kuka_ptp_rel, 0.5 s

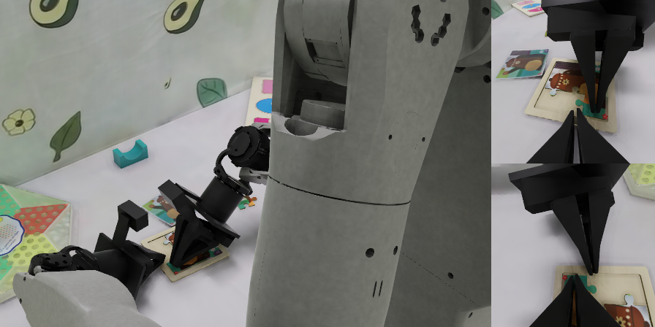R joints 4 -4 34 95 32 -27 61, 362 182 18, 0 75 -66, 99 -7 -8, 2. L joints -16 25 1 -94 -3 -8 77, 382 206 17, 12 -89 -45, -99 -13 -1, 4. Camera -329 611 823, 61 -51 -61, -64 -77 0

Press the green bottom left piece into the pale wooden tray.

R: PTP_REL {A1 0.26, A2 0.23, A3 0.45, A4 0.07, A5 0.16, A6 -0.25, A7 -0.32}
R: GRIP(3.3)
L: GRIP(3.7)
